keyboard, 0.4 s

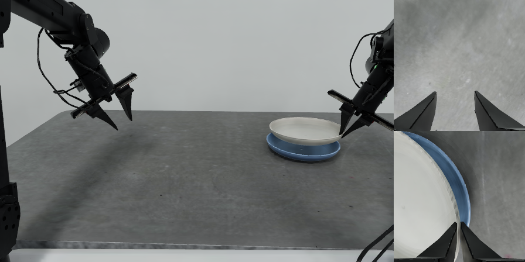R 375 293 758, -31 92 22, 72 38 -58, 3. L -178 244 713, 36 90 23, 74 -43 52, 37. Camera 366, 0 35 94, 100 0 0

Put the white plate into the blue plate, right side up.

R> a2 f16 s3 x3
